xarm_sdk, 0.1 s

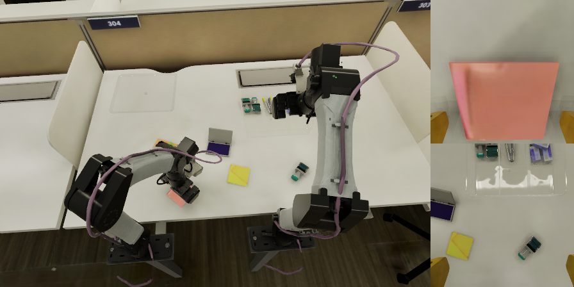R 282 -273 319, 48 0 -88, 0 -100 1, 94. L 188 99 24, -1 1 -100, -69 -72 0, 88. Camera -166 -19 870, 54 -2 -84, -7 -100 -2
right.set_servo_cartesian([282.3, -273.1, 318.8, 179.6, -28.7, 0.4])
right.set_gripper_position(850)
left.set_servo_cartesian([188.0, 99.2, 24.4, 179.8, 0.9, -44.0])
left.set_gripper_position(788)

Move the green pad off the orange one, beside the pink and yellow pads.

left.set_servo_cartesian([207.6, 110.8, 64.3, 179.9, 2.5, -27.1])
left.set_gripper_position(850)
